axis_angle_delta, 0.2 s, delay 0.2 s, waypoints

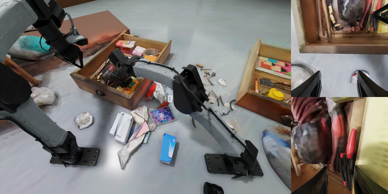R 390 201 62, 37 51 -78, -34 -71 -62, 37. L 341 348 228, 20 1 -98, -39 -91 -9, 51. Camera -86 -7 557, 60 7 -80, 6 -100 -4

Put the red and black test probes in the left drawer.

right position: -0.2 -0.2 -0.2; rotation: -0.91 0.38 -0.18 0.9; gripper: 3.8
left position: 0.0 0.0 0.0; rotation: 0.64 0.76 0.14 0.2; gripper: 5.2
